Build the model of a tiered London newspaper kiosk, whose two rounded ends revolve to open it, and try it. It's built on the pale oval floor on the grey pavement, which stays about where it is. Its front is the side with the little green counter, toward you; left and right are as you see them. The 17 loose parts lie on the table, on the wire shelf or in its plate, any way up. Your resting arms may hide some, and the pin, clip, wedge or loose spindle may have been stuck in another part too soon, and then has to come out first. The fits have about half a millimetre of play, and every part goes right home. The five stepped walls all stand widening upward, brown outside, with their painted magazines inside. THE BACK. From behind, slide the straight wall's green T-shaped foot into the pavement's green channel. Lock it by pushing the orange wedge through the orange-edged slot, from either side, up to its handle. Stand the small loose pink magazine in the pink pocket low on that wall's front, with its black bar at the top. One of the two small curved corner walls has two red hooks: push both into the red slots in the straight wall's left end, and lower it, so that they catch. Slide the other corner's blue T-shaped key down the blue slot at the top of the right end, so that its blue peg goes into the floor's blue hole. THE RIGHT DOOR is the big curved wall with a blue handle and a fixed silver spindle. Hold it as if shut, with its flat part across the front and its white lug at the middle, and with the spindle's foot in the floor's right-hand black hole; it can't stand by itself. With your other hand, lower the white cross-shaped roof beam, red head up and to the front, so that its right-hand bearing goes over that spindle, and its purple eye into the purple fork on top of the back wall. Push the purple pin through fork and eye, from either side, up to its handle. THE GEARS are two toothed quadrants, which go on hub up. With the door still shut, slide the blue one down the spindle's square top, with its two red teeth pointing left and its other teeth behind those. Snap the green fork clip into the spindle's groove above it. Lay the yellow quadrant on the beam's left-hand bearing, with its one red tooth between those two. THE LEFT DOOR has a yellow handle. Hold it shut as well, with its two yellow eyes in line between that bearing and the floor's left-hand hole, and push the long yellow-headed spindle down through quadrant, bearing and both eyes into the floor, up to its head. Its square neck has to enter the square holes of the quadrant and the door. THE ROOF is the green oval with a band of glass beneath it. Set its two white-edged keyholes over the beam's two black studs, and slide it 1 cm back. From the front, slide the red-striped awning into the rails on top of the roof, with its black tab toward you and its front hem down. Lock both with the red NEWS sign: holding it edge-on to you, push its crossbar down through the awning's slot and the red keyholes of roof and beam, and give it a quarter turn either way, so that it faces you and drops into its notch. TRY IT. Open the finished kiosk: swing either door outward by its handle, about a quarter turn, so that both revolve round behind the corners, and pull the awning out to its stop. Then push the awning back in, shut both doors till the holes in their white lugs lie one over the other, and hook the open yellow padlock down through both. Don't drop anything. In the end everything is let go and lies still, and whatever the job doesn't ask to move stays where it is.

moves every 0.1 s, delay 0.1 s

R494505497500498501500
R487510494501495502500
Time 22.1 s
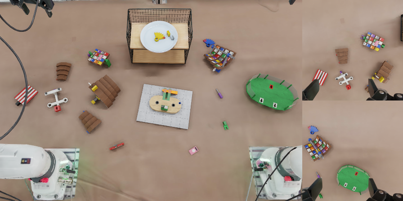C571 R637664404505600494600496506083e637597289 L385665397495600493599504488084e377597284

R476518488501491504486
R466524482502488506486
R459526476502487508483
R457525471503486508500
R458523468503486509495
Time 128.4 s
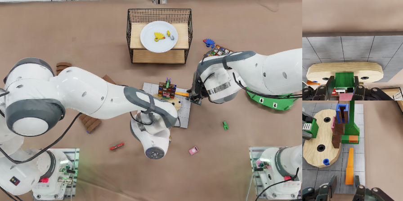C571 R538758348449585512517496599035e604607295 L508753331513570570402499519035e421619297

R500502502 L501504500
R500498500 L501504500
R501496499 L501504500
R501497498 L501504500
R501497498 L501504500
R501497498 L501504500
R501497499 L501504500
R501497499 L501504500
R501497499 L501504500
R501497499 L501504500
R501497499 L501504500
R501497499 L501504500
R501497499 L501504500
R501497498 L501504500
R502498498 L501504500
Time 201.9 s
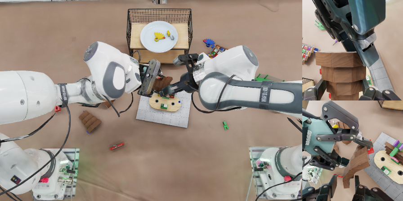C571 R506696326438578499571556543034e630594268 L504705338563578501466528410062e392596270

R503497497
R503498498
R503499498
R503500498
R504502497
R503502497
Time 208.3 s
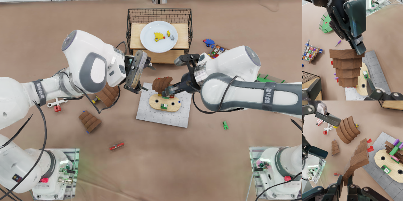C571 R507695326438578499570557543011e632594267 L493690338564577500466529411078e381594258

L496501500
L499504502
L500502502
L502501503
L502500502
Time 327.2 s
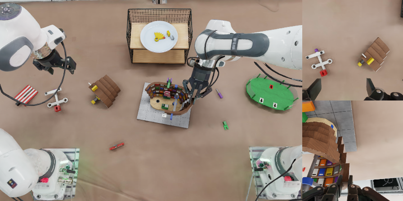C571 R538726326481572433596499473011e614605298 L401697350500600500600500502078e348599247

R502498499
R501498498
R501498498
R501498498
hold
hold
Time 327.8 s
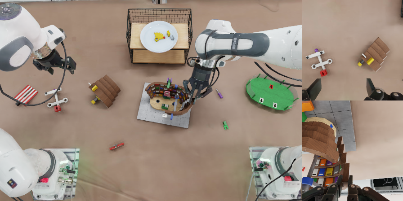C571 R539726326481571433596499473011e614605299 L401697350500600500600500502078e348599247

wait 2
R500500501
R499501502
R499504504500500501490
R498507506500500502490
R498509506
R497511506
R496511505
R495510504
R495509504
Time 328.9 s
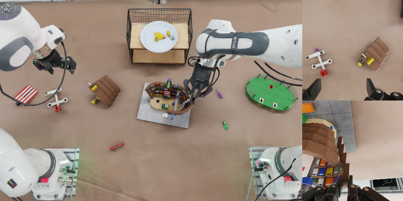C571 R539727327481571432596500474011e614605300 L401697350500600500600500502078e348599247

R495507504
R495507504
R496506503
R496504502
R497502500
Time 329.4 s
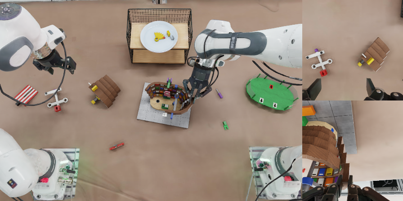C571 R539729328481571432596500473011e614606301 L401697350500600500600500502078e348599247

R498500500
R498499499
R498498499
R498499499
R499499498
R499499498
hold
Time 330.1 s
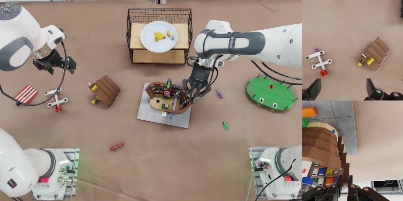C571 R538729328480571432596501473011e613606301 L401697350500600500600500502078e348599247

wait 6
R502501500
R502502500
R502502500499500501490
R503503500
R503504500
R503505500
R503505499
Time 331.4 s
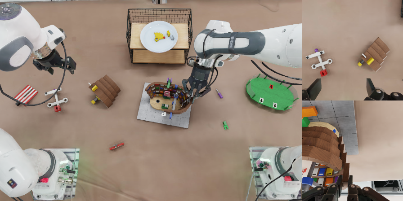C571 R538729328480571432596502473011e613606301 L401697350500600500600500502078e348599247

R502504499
R502504499
R502504500
R502504500
R501503500
R501502500
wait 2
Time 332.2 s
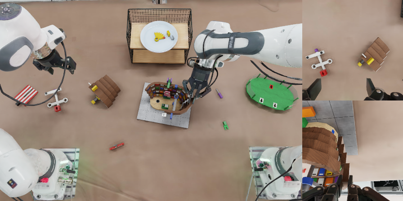C571 R538730328480570432596502473011e613607302 L401697350500600500600500502078e348599247

hold
R501502501
R500504501
R500506501
R501508501
R501509500
R501509500
R500500500
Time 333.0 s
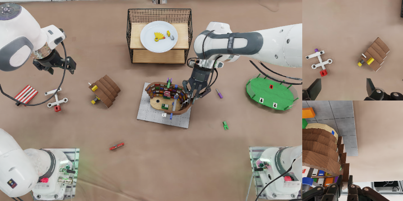C571 R538731328479570432596502473011e612607302 L401697350500600500600500502078e348599247

hold
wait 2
L492506500501492497485
L484513499501483495485
L471525499501469491482
L462536497502458486495
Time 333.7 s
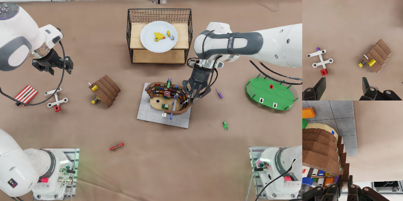C571 R538731328479570432596502473011e613607302 L398698351500600500599500511063e349599246

L458543495502452483485
L458544491501449480488
L461542489500448479482
L464539490499448479492
L465538491497448479488
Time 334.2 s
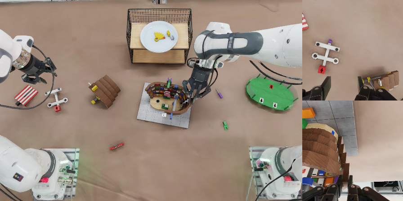C571 R538731328479570432596502473011e613607302 L377715351517599504570485570042e350599241

L465538494496448479494
L463541496493449479495
L460543497490449480500
L457545498487450480500
L456546499485451481500
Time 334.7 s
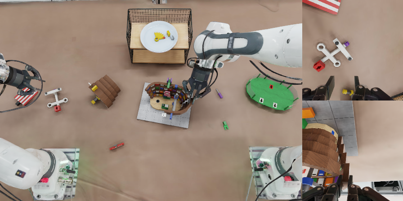C571 R538731328479570432596502473011e613607302 L363727349537592512515481597036e349600243

L463539502486460485500
L469532504488469489500e506493554
L482520506492482495500e509494540
L491513504496491499500
L498507502498496500500
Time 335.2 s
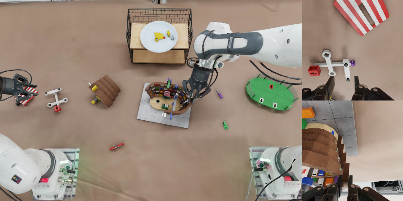C571 R538731328479570432596502473011e613607302 L350738348546587518470496595036e348598257

L502504500
L504503500500498498500
L504502499500498498500
L504502499
L503502499
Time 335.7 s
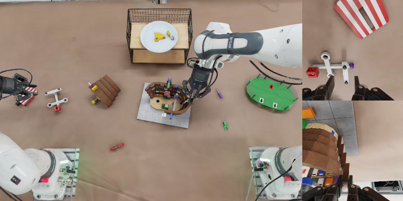C571 R538731328479570432596502473011e613607302 L349739349546587518468498595036e350597260

L503502499
L502502498
L501502498
L501501498
hold
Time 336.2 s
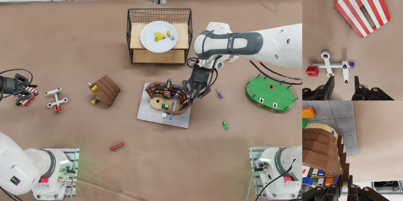C571 R538731328480570432596502473011e613607302 L350739349546587518467498595036e349597260

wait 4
L501503500
L503507500
L507513500501500500500
L509518500
L509520500
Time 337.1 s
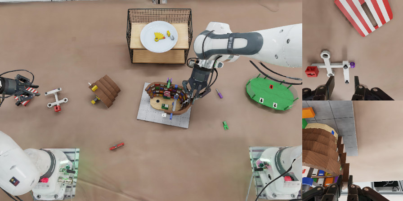C571 R538731328480570432596502473011e613607302 L352741349547586519467497594036e349598261

L508519501500500501500
L506517502
L505514502e500502519
L504513502e497503516
L504512503
